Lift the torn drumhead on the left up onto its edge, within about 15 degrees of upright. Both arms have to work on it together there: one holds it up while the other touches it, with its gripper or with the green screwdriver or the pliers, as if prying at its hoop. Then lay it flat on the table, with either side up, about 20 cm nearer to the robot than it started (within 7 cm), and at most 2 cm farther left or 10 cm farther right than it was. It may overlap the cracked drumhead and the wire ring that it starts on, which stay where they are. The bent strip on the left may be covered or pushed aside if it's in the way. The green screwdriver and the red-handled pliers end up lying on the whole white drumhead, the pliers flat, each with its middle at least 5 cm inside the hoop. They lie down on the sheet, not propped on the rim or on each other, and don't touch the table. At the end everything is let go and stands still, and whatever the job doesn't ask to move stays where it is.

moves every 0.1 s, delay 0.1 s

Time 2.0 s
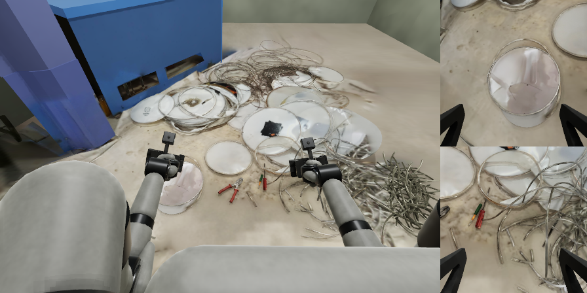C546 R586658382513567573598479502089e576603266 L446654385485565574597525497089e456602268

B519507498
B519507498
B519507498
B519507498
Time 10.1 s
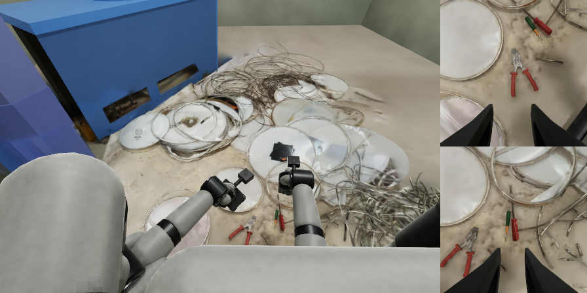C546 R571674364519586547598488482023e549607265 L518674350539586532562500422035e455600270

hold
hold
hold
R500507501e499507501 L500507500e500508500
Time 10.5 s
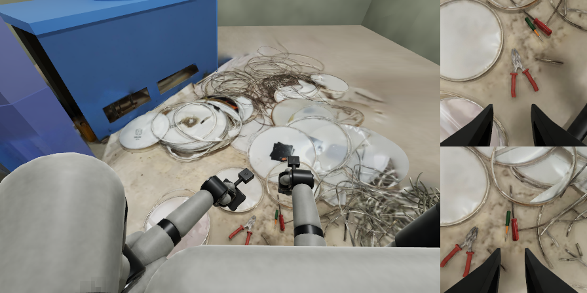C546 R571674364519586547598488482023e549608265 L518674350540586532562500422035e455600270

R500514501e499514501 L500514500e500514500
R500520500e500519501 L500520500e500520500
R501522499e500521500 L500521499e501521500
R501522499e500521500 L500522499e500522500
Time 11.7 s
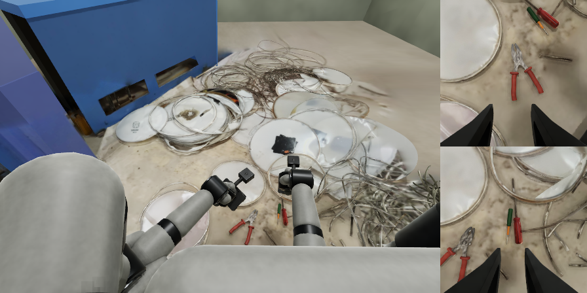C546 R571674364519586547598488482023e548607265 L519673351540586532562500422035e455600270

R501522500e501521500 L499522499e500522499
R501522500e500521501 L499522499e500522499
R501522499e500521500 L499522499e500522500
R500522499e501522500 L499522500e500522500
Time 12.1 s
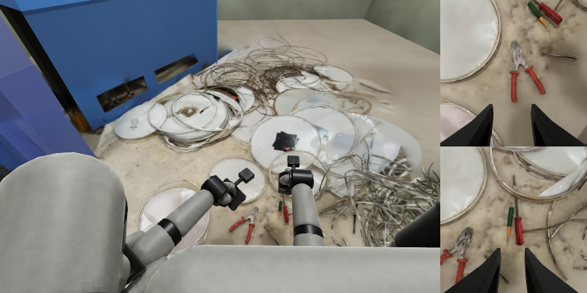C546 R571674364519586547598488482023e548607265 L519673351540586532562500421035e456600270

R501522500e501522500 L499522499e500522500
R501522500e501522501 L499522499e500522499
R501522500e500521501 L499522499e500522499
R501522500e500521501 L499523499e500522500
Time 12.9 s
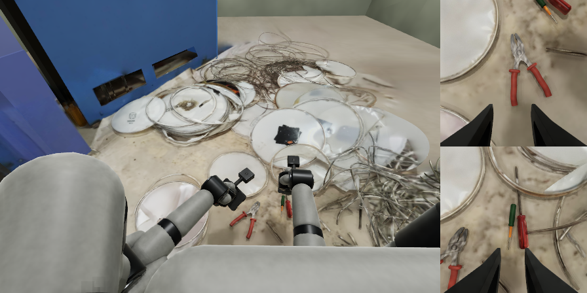C546 R571674364519586547598488482023e548607265 L519673351540586532562500421035e456600270

R500522500e501521501 L499522499e500522499
R501522500e501522501 L499522499e500522500
R500522500e500522501 L499522500e500522500
R501522500e500522501 L499522499e500522500
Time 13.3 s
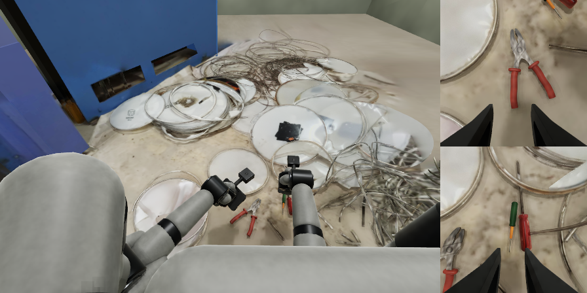C546 R571674364519586547598488482023e548607265 L519673351540586532562501421035e456600270

R501522500e501521501 L499522499e500522499
R500522500e501521501 L499523499e500522499
R500522500e501522501 L499523499e500522499
R501523499e501522501 L499522500e500522500
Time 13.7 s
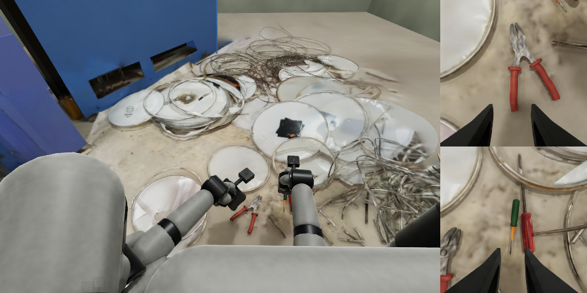C546 R571674364519586547598488482023e548607265 L519673351540586532562501421035e456600270

R500522500e500522501 L499522500e500522500
R501522500e500522501 L499522499e500522499
R501522500e501522501 L499523499e500522499
R500522500e501521500 L499523499e500522499
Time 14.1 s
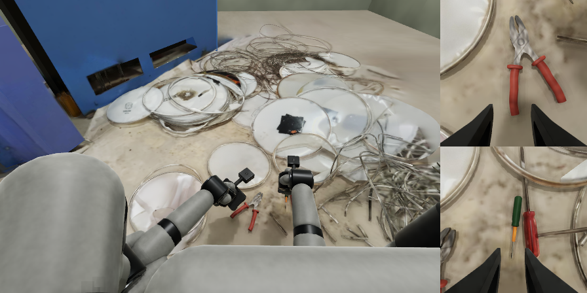C546 R571674364519586547598488482023e548607265 L519673351540586532562500421035e456600270

R500522500e501521501 L499522499e500522499
R501522500e500521501 L499522500e500522500
R500523500e500522501 L499522500e500522500
R500523500e501522500 L499522499e500522500
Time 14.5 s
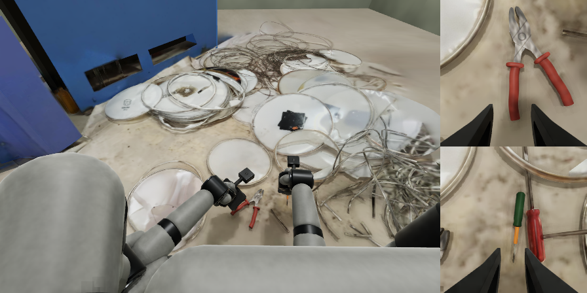C546 R571674364519586547598489482023e548607265 L519673351540586532562500421035e456600270

R501522500e501522501 L499522499e500522499
R501516500e501515500 L499517499e500516499
R501510500e500509501 L499511499e500510499
R501505500e501505500 L499506500e500506500
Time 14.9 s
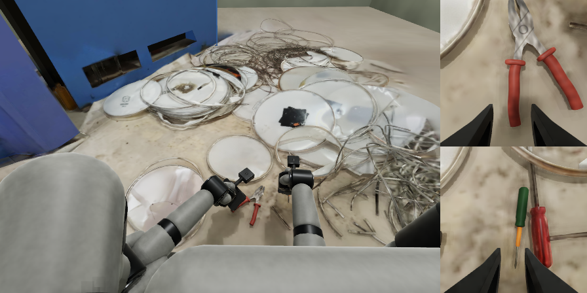C546 R571674364519586547598489482023e548607265 L519674351540586532562501421035e456600270

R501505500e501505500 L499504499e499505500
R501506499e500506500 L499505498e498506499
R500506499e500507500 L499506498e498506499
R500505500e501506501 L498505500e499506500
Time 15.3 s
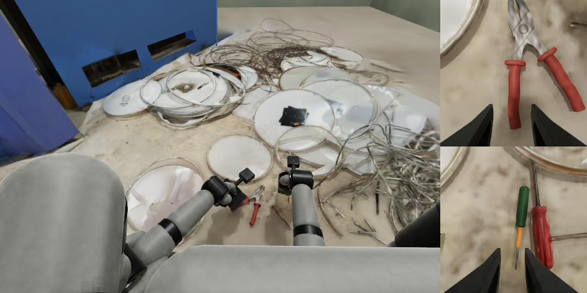C546 R571674364519586547598489482023e548607265 L519674351540586532562501421035e456600270

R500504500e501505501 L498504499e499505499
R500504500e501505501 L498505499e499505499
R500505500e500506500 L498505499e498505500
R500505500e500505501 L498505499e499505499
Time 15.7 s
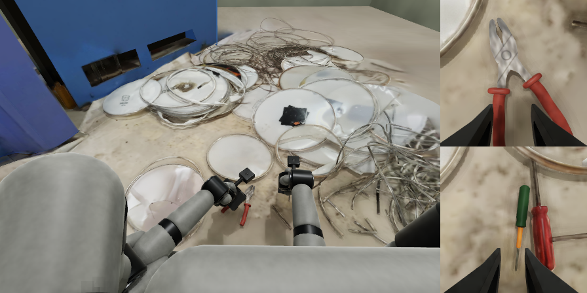C546 R571674364519586547598489482023e548607265 L519674351540586532562501421035e456600270

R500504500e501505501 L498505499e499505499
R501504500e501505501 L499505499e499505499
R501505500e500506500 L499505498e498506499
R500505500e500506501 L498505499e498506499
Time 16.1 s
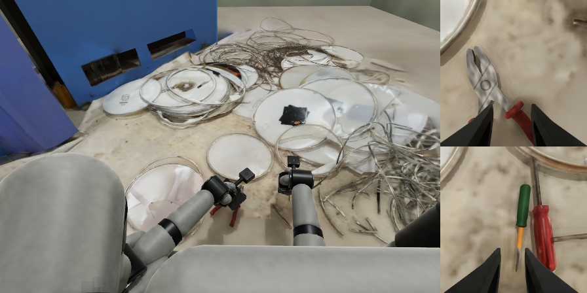C546 R571674364519586547598489482023e548607265 L519674351540586532562501421035e456600270

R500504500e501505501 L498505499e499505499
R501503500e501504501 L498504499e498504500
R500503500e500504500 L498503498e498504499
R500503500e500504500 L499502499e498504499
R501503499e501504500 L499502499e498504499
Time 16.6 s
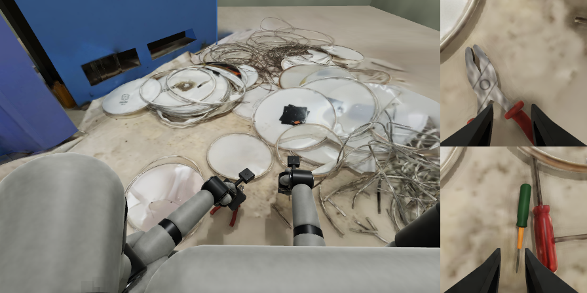C546 R571674364519586547598489482023e548607265 L519674351540586532562501421035e456600270

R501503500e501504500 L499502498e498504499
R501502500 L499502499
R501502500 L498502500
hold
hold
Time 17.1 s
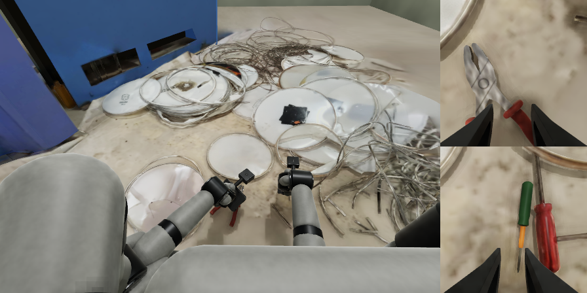C546 R571675364518586547598489482023e548607265 L519674350540586532562500421035e456600270

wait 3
R500503500 L496501498
R501504500 L491500497
R503507500500502500500 L481500495
R504509501 L474500493500499500500
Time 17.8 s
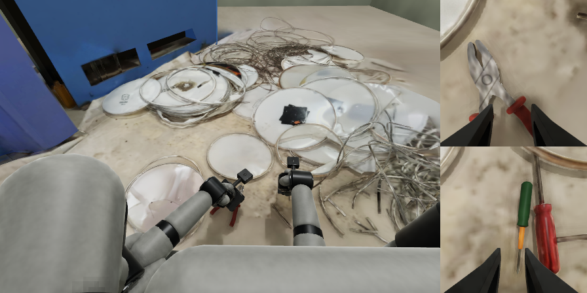C546 R571675364519586547598489481023e548607266 L516674350539586532562501422035e454600269

R503511501500502500500 L469502491500498500500
R501510502e490497507 L467503489499497500500
R501507502500501500500e489497506 L471504490499496500500
R497505502 L476505491500496500500
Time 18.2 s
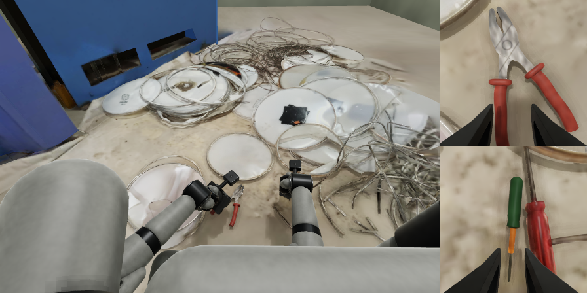C546 R574679364522586546597487478023e547606267 L504674348538586533565501424035e447599264

R496502502 L486504493
R500500501 L490503495500498500500
L495500500
L498499502
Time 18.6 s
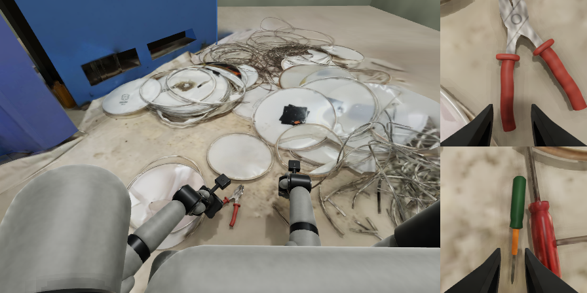C546 R574680364521586546597488478023e546606268 L498675345537587534567500426035e443598260

hold
hold
R499501501 L500502503
R499503501 L502505504
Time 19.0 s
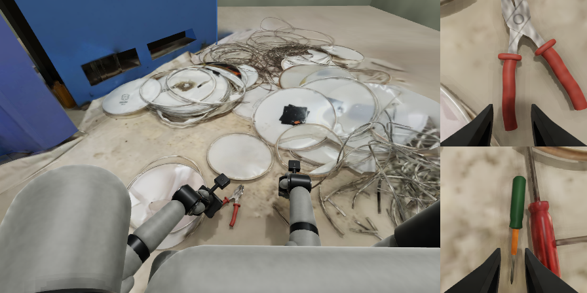C546 R574680364521586546597488479023e546606268 L498675345537586534568500426035e443599260

R499505503 L504511506
R499507504 L506515508500499500500
R500508504 L507514510
R501507505 L509514510
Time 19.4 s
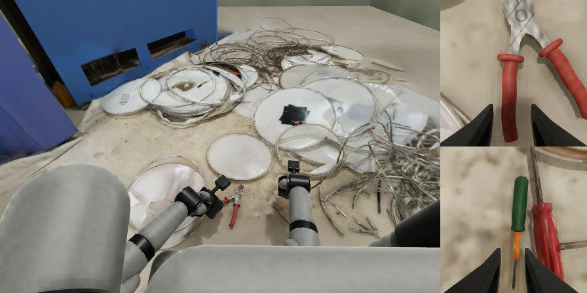C546 R574682365521586546597488479023e546605270 L499680346537586534569499427035e446600262

R501507504e495496509 L508512508
R500507504e495496509 L507509507
R497505504 L505505506
R497503504 L503503504
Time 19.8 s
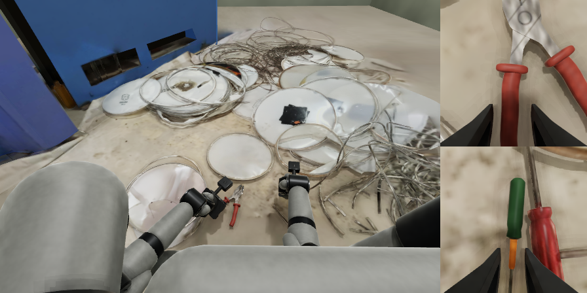C546 R575685366522586546597487478023e546604273 L501685348537586534569499428035e450601264

R500502502500501500477 L502501503501501500465
R499502500500501500477 L501501502500501501464
R499502500500500500491 L501501501500500501480
R499502500500500500495 L501500502500500500483
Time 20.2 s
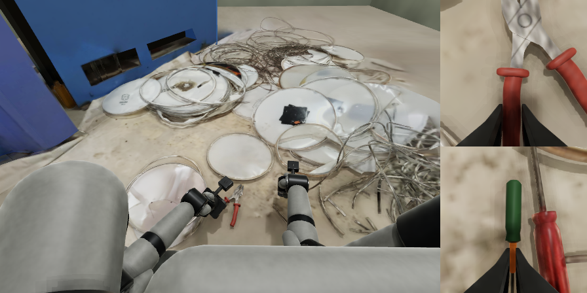C546 R574685367521586546597488478005e546603274 L502685349537586535569500428017e451601265

R499502500500500500495 L502500501500501500483
R500501500500500500495 L502500501500501500483
R499498499 L500497501
R499495499500499501495 L500493501
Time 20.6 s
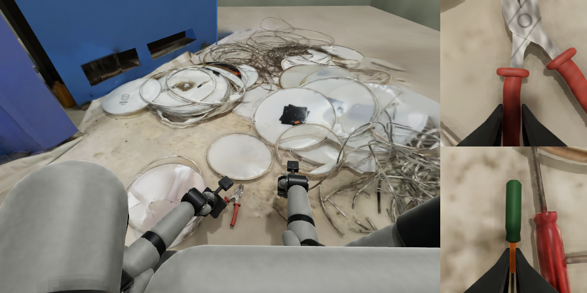C546 R574685367521586546597488478005e546603274 L502685350537586535569500428017e451601265

R497488500500496503495 L499484499
R495482500501494505495 L498476499
R495478496501491505495 L497472504501497499490
R493477491500488506495 L494473508500494500490
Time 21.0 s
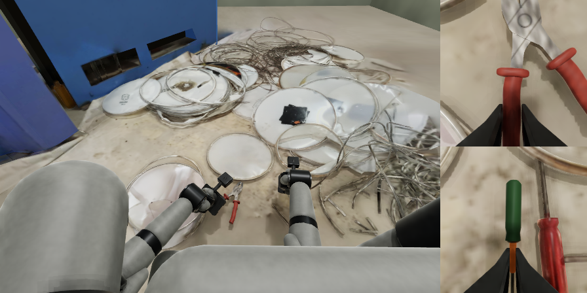C546 R572678368514587548599493484005e547605270 L500678350536587535569500428017e449600264

R488482483500487505495 L494477522501490500490
R486485478500486503495 L494481533502488499490
R486494479499489502495 L499485529502491499490
R486496477499491501495 L502488530501491499490
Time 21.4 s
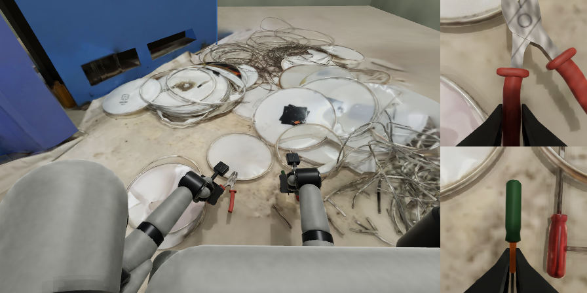C546 R566670363500586550600499503005e553609260 L497671357531587539578501437017e451600267

R481493475499489501495 L501492534500488499490
R478494474499488501495 L499491538501487499490
R490499481499493500495 L502490527502492499490
R491499484499494500495 L503490522502494499490
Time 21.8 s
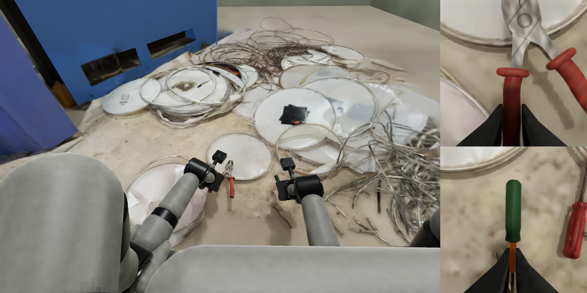C546 R560667355492587549599499516005e559611251 L497669368525587542586499449017e459600274

R488497485500494501495 L500494520501494500490
R488497486500494501495 L498495520501493500490
R492500486499495501495 L499494518502495500490
R492499489499496501495 L500493515502496500490
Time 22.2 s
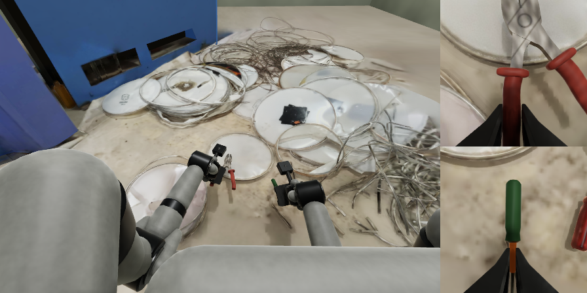C546 R557665350489587549597499523005e561611246 L497668374523587544590499456017e464599278

R493498492500497500495 L499494513501497500490
R493499493500497501495 L499494513501497500490
R494499492499497501495 L499494512502497500490
R494499492499497500495 L499494512502497500490
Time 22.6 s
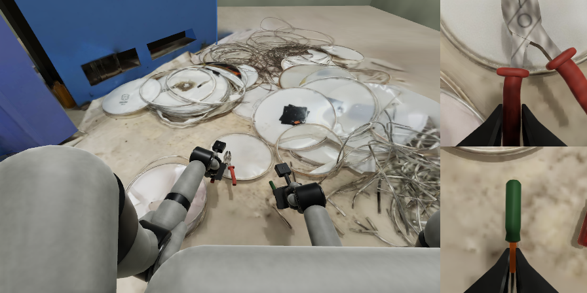C546 R555665348487587548596500527005e563611244 L497667378521587544592498460017e467598281

R492498493500497500495 L499496512502497500490
R495500494 L499494511502497501490
R498501496 L499495507
R499500498 L500496505
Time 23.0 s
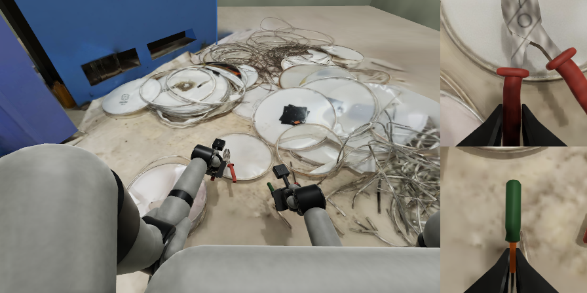C546 R553664346486587547596500530005e564611242 L497667380519587545593499463017e469597283

R499499498 L498497504
R499500498 L498497504
R499500498 L498497504
R499501498 L498497503
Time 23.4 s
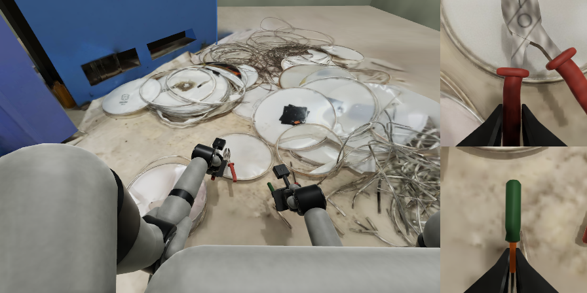C546 R553664346486587548595500530005e564611242 L497667381519587546593499463017e469597283

L499498502
L500498502
hold
hold
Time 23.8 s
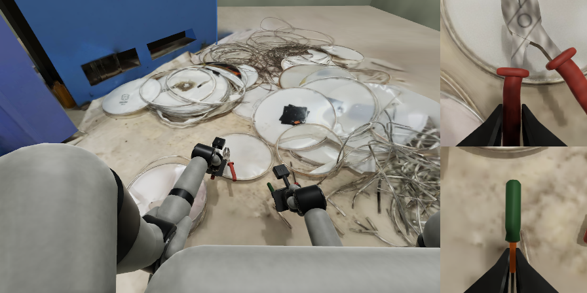C546 R553664345485587548595500530005e565611242 L497666381519587546593500463017e469597283

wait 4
B505497501
B508493502
B511490504
B513487504
B514486504
B514486504
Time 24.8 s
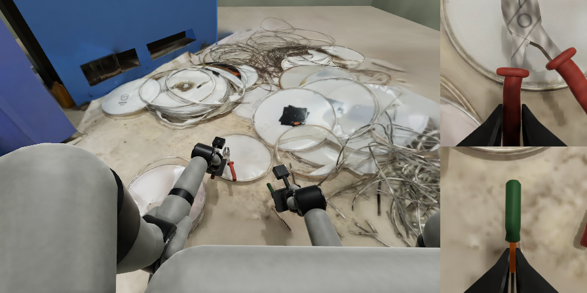C546 R552664345485587547595500530005e564611242 L497666381518587546593500464017e469597283

B514486505
B514486505
B514486505
B514486504
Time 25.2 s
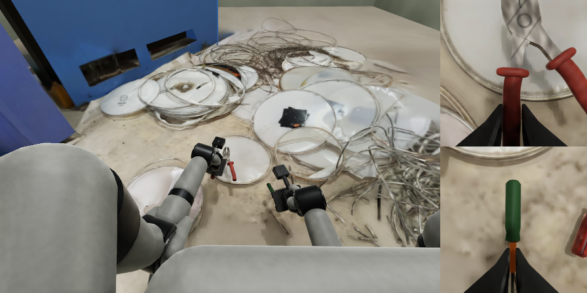C546 R552664345485587547595500530005e564611242 L497666381518587546593500464017e469597283

B514486504
B514486504
B514486505
B514486505
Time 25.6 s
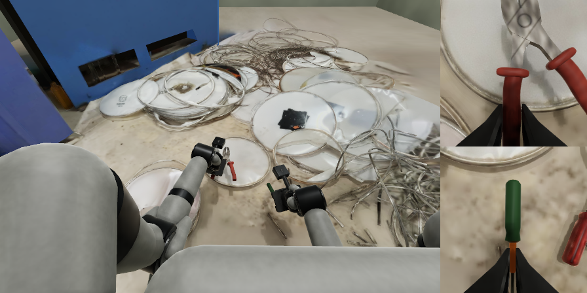C546 R552664345485587547595500530005e564611242 L497666381518587546593500464017e469597283

B514486505
B514486505
B514485504
B514485504
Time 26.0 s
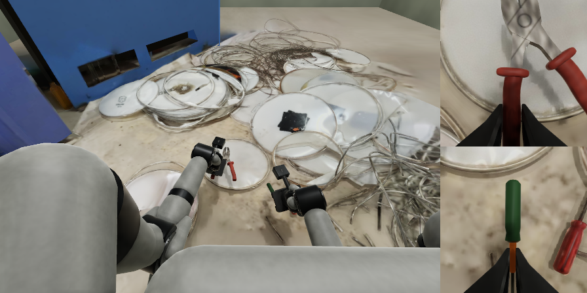C546 R552664345485587547595500530005e564611242 L497666381518587546593500464017e469597283

B514485504
B514486505
B514486505
B514486505
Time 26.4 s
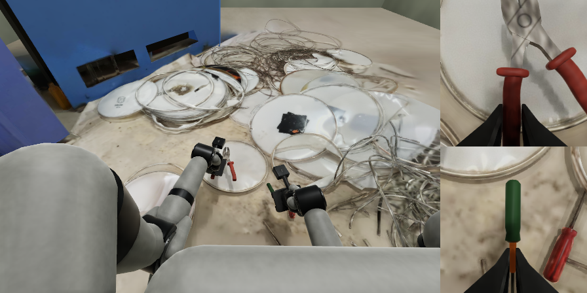C546 R552664345485587547595500530005e564611242 L497666381518587546593500464017e469597283

B514486504
B514486504
B514486504
B514486505
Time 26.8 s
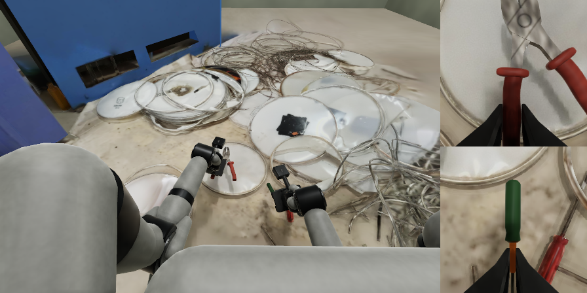C546 R552664345485587547595500530005e564611242 L497666381518587546593500464017e469597283

B514486505
B514486505
B514486504
B514485504
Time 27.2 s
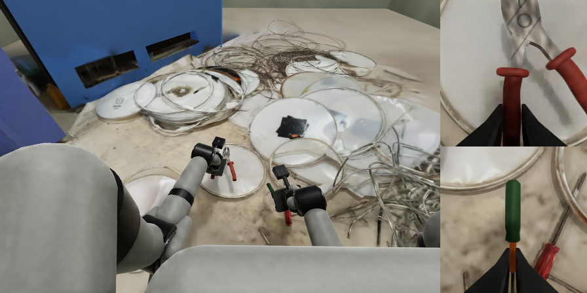C546 R552664345485587547595500530005e564611242 L497666381518587546593500464017e469597283

B511489503
B507493502
B504496501
hold
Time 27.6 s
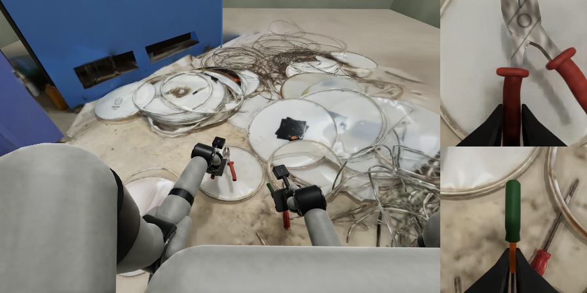C546 R552664345485587547595500530005e564611242 L497666381518587546593500464017e469597283

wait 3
R500501506 L499506501
R501501511 L499511503500501499490
R503502524 L498519503
R503503534500500501495 L497525503
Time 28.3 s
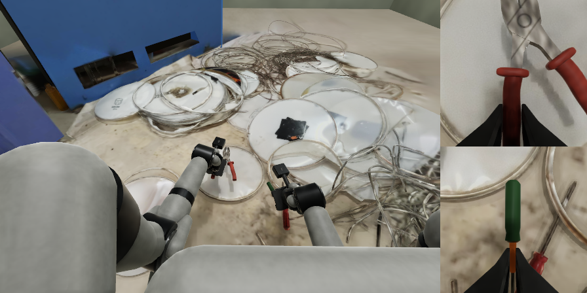C546 R553665348486587547595499530005e565610245 L497668383519586547593500463017e470596284

R505500546 L499527502
R504499553501499502495 L502525502
R503499549 L502519502
R502497543 L503513501
